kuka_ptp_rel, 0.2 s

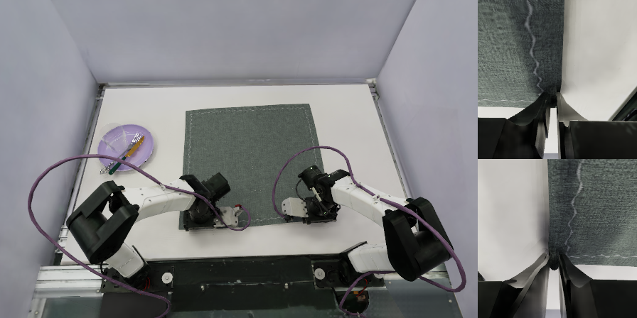R joints 25 78 36 -48 1 -70, 171 -258 21, 0 -1 -100, 100 6 0, 9. L joints -50 90 47 -48 0 39, 153 158 17, -1 1 -100, -100 -3 1, 9. Camera -170 23 967, 51 -2 -86, -2 -100 1

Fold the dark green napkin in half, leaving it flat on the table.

R: PTP_REL {A1 0.61, A2 -4.54, A3 6.76, A4 -9.77, A5 0.40, A6 0.67}
R: GRIP(0.0)
L: PTP_REL {A1 -0.88, A2 -3.98, A3 6.43, A4 -9.42, A5 -1.03, A6 -1.07}
L: GRIP(0.1)
